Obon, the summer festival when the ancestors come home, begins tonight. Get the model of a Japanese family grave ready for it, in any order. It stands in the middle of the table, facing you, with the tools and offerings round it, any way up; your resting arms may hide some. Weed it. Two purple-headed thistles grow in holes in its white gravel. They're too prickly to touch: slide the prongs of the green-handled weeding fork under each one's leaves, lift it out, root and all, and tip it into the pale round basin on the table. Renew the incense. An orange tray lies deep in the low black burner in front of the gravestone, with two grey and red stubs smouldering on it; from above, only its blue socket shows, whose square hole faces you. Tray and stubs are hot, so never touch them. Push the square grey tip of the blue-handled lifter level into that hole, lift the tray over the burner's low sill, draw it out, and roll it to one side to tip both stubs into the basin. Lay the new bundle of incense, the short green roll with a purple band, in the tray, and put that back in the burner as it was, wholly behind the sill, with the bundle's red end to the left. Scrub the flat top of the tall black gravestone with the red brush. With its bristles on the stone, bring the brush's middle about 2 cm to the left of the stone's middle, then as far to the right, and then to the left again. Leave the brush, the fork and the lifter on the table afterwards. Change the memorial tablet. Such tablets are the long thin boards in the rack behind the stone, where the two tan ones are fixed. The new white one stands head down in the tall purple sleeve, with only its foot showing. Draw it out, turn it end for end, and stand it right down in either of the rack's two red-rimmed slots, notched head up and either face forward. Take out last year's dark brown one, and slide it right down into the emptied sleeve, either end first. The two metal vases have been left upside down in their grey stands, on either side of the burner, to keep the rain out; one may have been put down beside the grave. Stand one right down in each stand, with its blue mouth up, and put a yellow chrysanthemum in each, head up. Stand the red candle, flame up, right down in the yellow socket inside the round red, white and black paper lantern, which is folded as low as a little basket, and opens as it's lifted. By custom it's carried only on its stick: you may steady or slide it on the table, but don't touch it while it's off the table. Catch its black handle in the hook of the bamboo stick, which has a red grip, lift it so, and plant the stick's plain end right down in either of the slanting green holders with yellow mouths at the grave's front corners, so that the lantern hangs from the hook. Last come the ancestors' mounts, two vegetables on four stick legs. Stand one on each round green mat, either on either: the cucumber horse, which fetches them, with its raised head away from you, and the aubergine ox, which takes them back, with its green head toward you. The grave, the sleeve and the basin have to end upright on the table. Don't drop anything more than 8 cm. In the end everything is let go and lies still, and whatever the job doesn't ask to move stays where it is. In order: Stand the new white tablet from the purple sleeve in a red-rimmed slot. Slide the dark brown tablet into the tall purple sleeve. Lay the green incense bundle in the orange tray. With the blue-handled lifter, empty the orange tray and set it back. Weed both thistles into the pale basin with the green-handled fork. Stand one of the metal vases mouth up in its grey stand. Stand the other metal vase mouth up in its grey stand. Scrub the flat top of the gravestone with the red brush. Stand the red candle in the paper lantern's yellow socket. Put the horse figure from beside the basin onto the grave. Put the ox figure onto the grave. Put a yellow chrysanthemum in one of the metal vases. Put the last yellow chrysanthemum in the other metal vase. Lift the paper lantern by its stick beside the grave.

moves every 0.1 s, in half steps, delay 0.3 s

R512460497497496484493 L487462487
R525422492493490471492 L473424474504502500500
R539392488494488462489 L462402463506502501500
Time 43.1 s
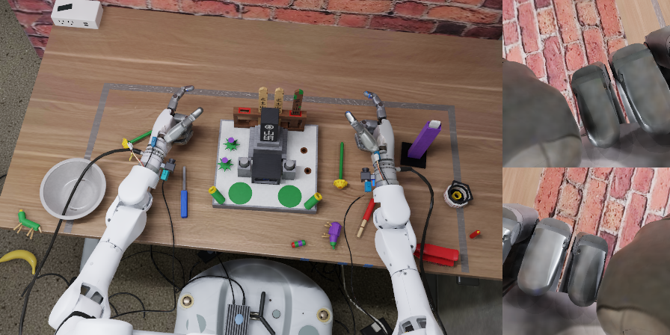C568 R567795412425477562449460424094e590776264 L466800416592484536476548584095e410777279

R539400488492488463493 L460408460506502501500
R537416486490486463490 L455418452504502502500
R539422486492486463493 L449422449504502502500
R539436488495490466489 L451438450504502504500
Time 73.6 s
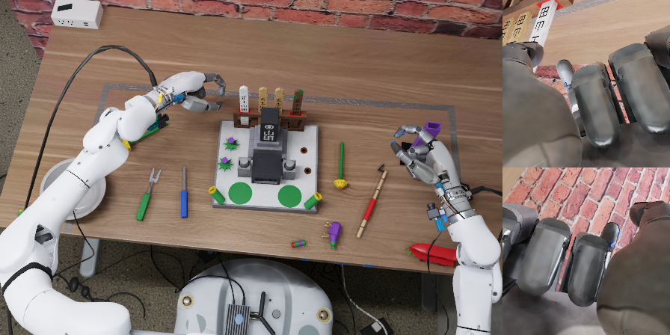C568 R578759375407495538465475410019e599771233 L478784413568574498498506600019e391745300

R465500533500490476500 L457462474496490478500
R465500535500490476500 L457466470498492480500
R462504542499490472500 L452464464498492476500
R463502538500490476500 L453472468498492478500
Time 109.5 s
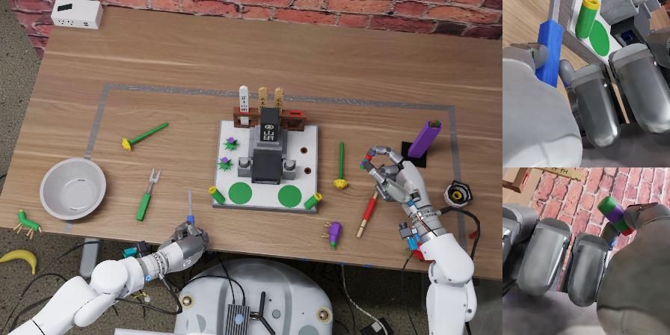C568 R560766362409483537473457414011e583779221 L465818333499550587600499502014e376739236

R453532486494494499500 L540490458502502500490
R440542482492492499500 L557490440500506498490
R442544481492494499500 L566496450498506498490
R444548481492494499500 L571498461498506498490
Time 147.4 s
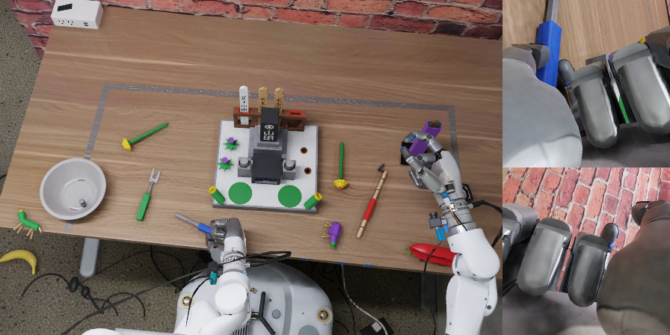C568 R585758369414475545464467413022e587779228 L474834341425549544549497587012e426784234

L506500499
L506500501
hold
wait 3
L500500500500500500522
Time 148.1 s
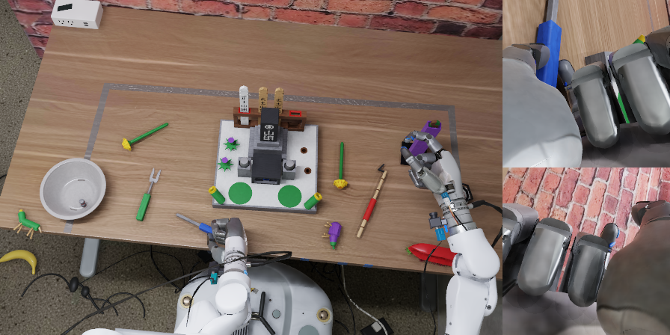C568 R585758369414475545464467413022e587779228 L475834341425549544549497587012e426784234

L500500500500500500522
L500500500500500500516
hold
hold
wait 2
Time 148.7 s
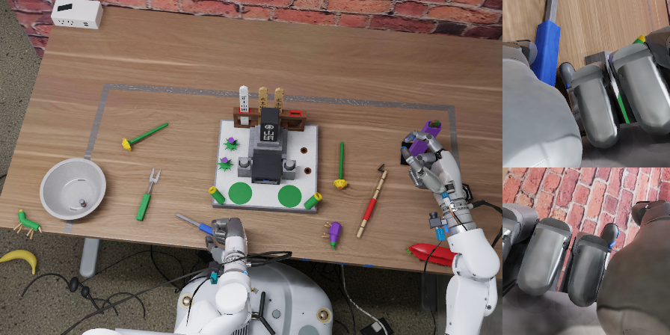C568 R585758369414475545464467413022e587779228 L475834341425549544549497587029e426784234

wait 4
L506494495
L511486493
L521476486
L527468483
L532464481
L534460481
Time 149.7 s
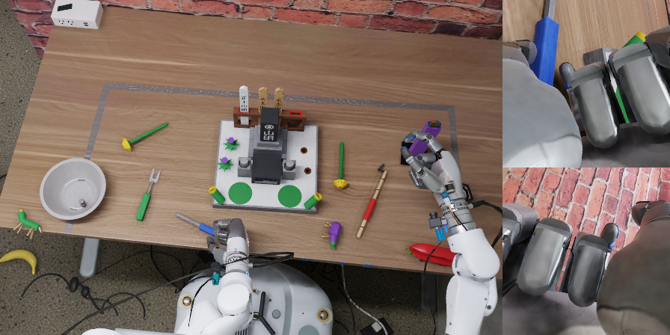C568 R585758369414475545464467413022e587779228 L478831339425549544549497587029e428784234

L494470497506492497500
L453480512512482495500
L423488519514476495500
L445494511510484497500
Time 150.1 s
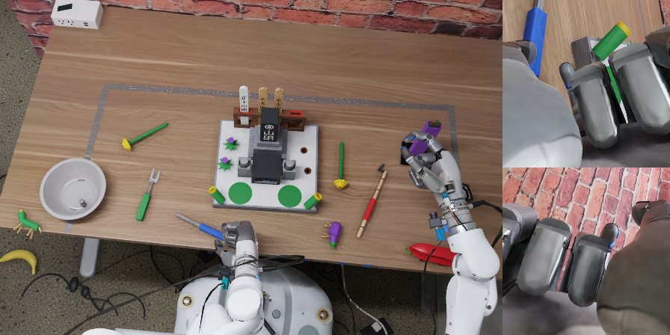C568 R585758369414475545464467413022e587779228 L480825337424549543546494588029e429784232

L443496511510484499500
L435494516512480497500
L424492521514478495500
L424492521516476495500
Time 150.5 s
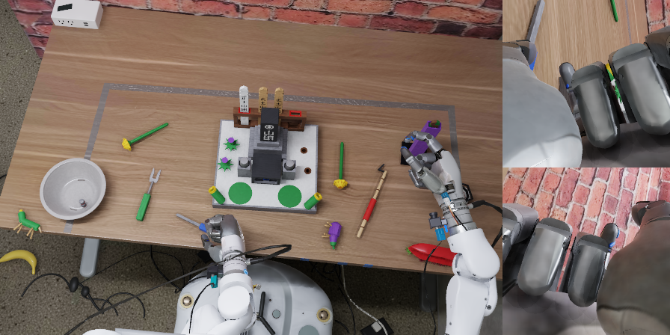C568 R585758369414475545464467413022e587779228 L471823340422549538536486592029e428783231

L424492523519474492500
L442494520516480495500
L444494521515478493500
L438490528521472490500
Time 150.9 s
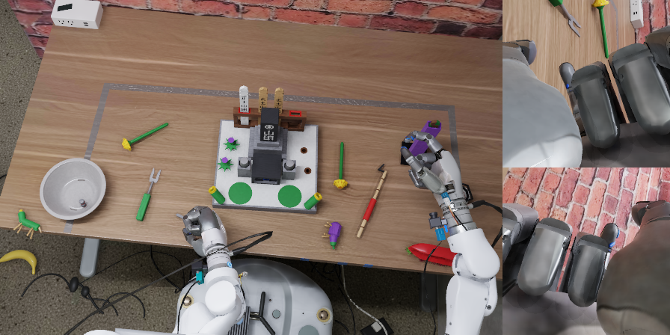C568 R585758369414475545464467413022e587779228 L455821345418549530519473594029e427783230

L437486532525470488500
L443488532525472486500
L452490529527472483500
L461488530526474481500
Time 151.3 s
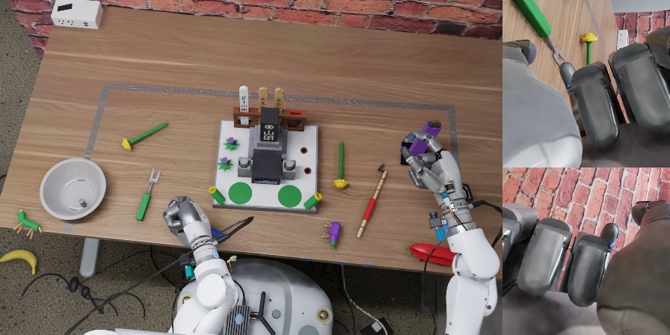C568 R585758369414475545464467413022e587779228 L446819349417551524502460592029e429784232

L470488527524476480500
L474484525524476478500e552508517
L480484522524476476500e555506513
L481486516524478474500
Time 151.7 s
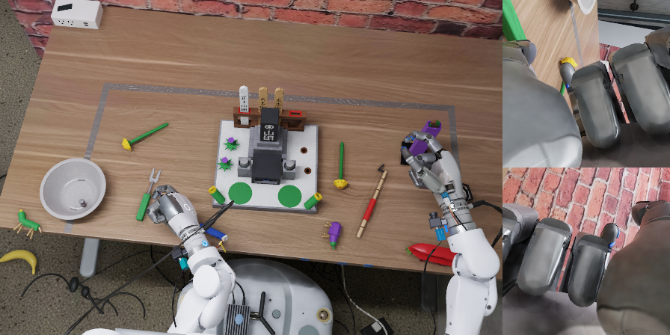C568 R585758369414475545464467413022e587779228 L438817355422559519478445580029e437786236

Re498500500 L489492511515486485500e514504517
L491488507512488483500
Re500500500 L496492504509492487500e503502512
L495486507512488483500e519500508
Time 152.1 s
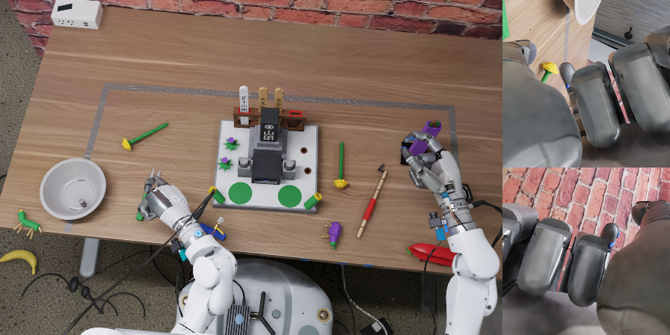C568 R585758369414475545464467413022e587779228 L436814358429568518460440569029e444787239

Re500500500 L496490504509492487500e507502511
L494486503510490481500
Re500500500 L496490500509492485500e493502513
L496484502512488481500
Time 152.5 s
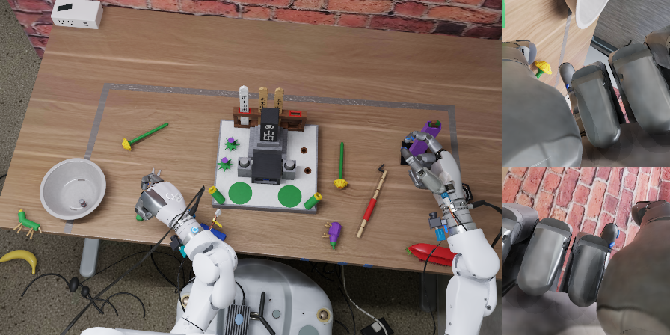C568 R585758369414475545464467413022e587779228 L436813359434573519451440563029e445787241

L496484500513486473500
L494482499515484466500
Re500500500 L492486499510490479500e497502508
L490490497508490479500
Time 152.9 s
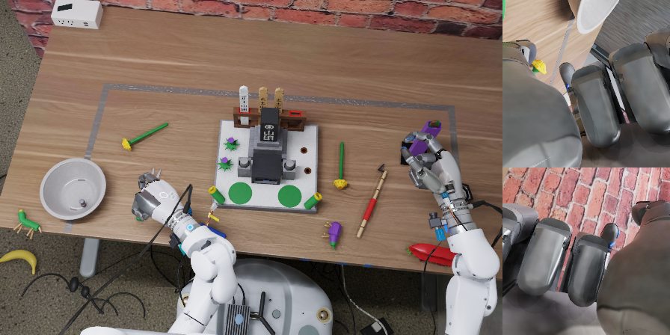C568 R585758369414475545464467413022e587779228 L435810359447582520435445553029e446787243

L491492495511488471500
L487492493513484465500
L483498492511484463500
L481508494509484463500
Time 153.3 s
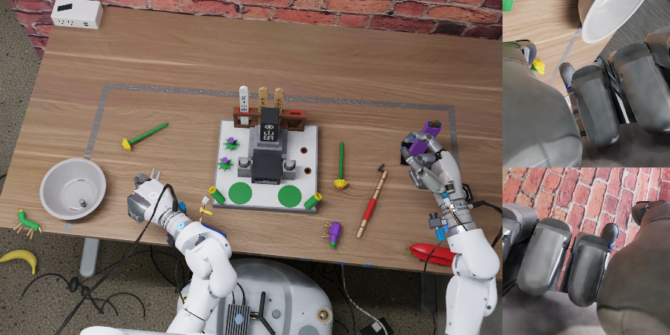C568 R585758369414475545464467413022e587779228 L434809359459589522424454546029e446788244

L481516494507482463500
L482532498507482463500
L482540504505484465500
L484526503504490480500e506500503
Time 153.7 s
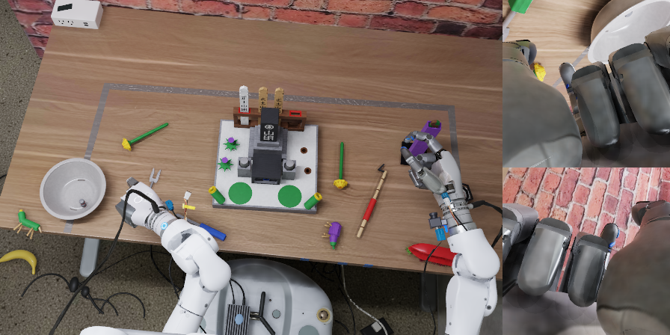C568 R585758369414475545464467413022e587779228 L432812357481595523410473535029e447788245

L488520505503492488500e520498498
L494528503501492488500
L492528503499494490500
L492520503501494492500
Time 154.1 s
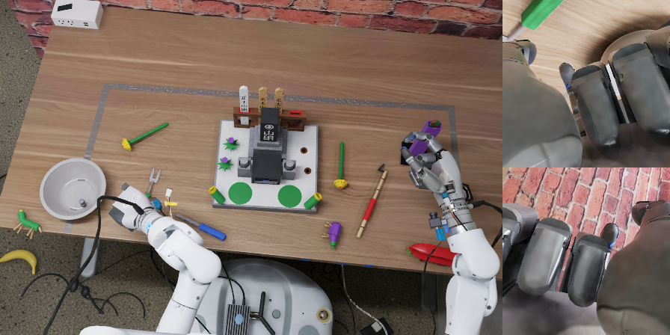C568 R585758369414475545464467413022e587779228 L431819358497597525404491527029e447788246

L492514503501496494500e502500504
L492514503499496494500e502500502
L494514501499496494500
L494514503501496494500
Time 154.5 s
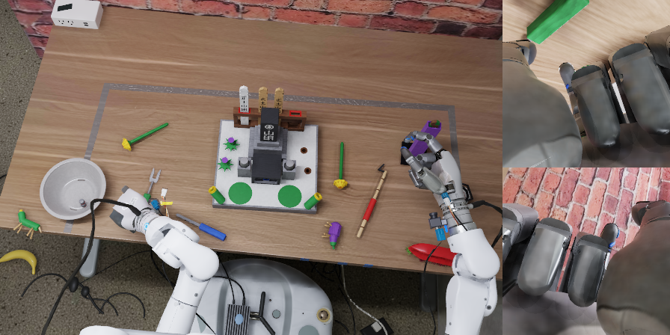C568 R585758369414475545464467413022e587779228 L430823359502597525403496524029e447788247

L494514503502496496500e504500502
L494508503e508500499
L496504498
L496502498
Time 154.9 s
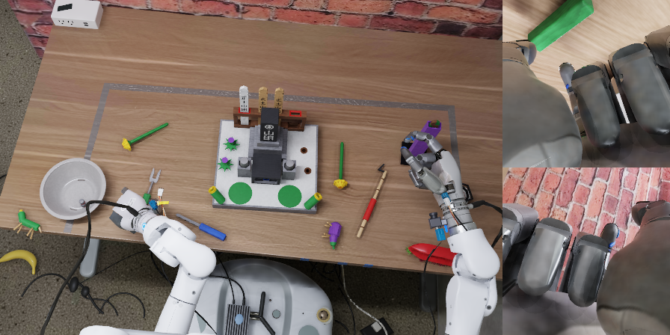C568 R585758369414475545464467413022e587779228 L430825360505596526402500522029e447788248

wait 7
L498516500
L498530502500502500500
L498536504e501500494
L499532506500504500500e517498488
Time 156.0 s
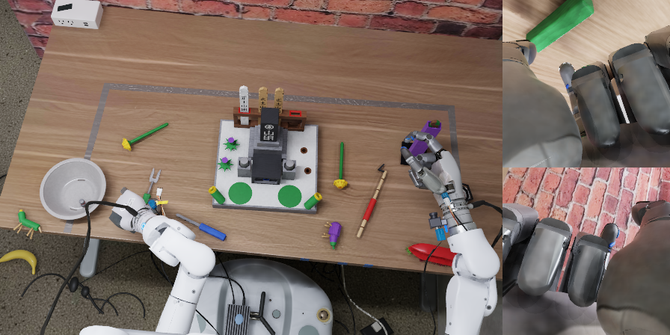C568 R585758369414475545464467413022e587779228 L429827360506596526402500521029e448788247

L500530502
L496524498
L498518500
L498514502
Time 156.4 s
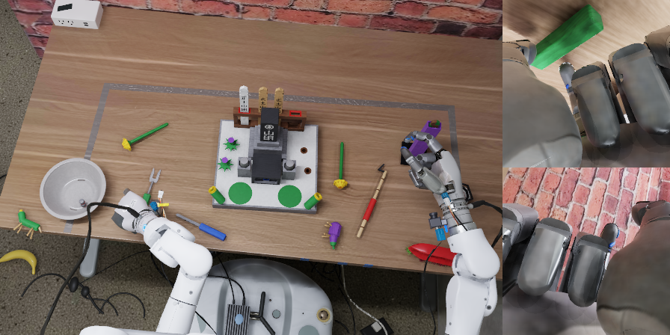C568 R585758369414475545464467413022e587779228 L429834361507596526403500524029e448788246

L498506500498500500493
L498504500498500500493
L498502498500500500487
L500502498500500500487
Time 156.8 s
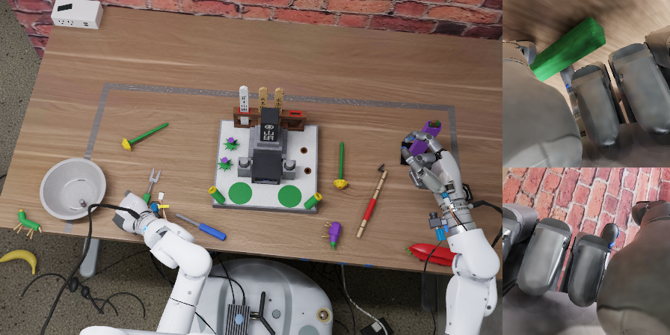C568 R585758369414475545464467413022e587779228 L429836361506597525403500524026e448788246

L500502498500500500490
L500502500500500500492
L500502498500500500495
L502502498500500500495
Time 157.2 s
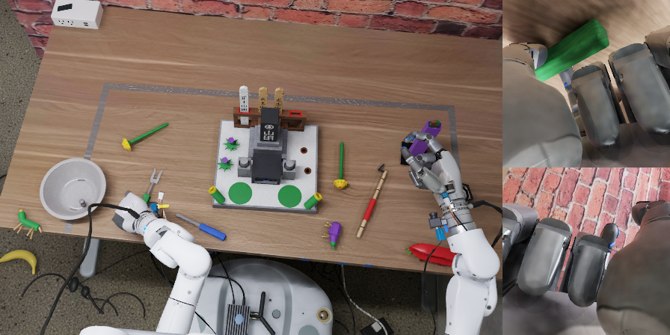C568 R585758369414475545464467413022e587779228 L429836361506596526403500524015e448788246

L502486498
L502470498
L502450502
Re498500500 L504464504e495502511
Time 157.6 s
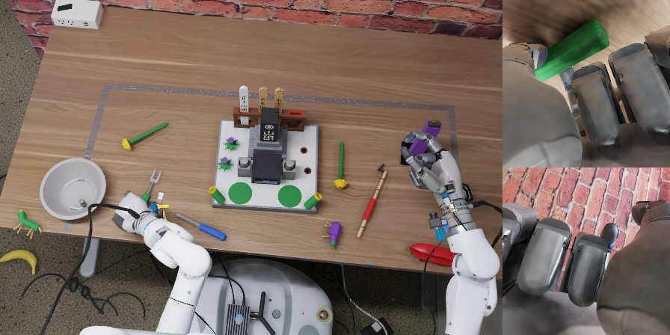C568 R585758369414475545464467413022e587779228 L429835361506597525403500524015e448788246

L503460506
L502472502
L503484506
hold
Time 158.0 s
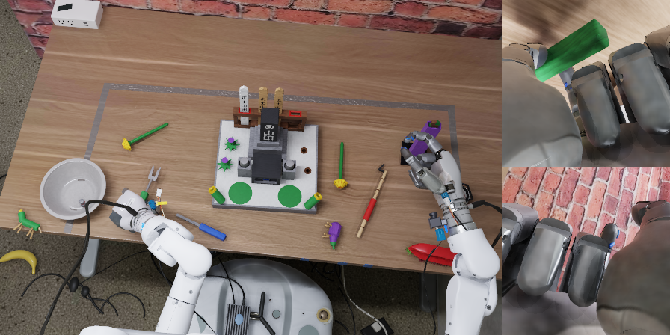C568 R585758369414475545464467413022e587779228 L429827361506597525403500524015e448788247

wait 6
L513500505500514500490
L523500510500530500490
L529496511500538502490e466496461
L533496513500538504490e472494462
